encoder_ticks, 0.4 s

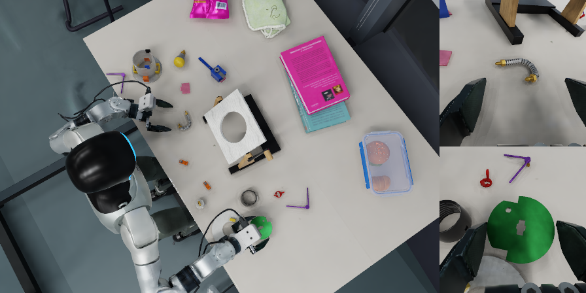R joints 18 -56 -11 -19 58 23 -5, 276 -302 52, 86 -1 -51, -1 -100 1, 70. L joints 24 28 16 -33 -30 27 -38, 217 161 38, 75 -55 -37, -51 -83 21, 83. Camera 157 -260 1229, 12 20 -97, 85 -53 0
2247,1414,1919,1830,2705,2305,1996,70,2322,2372,2235,1678,1709,2353,1612,83

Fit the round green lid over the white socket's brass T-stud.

2325,1379,1892,1853,2579,2144,2226,58,2322,2372,2235,1678,1709,2353,1612,83
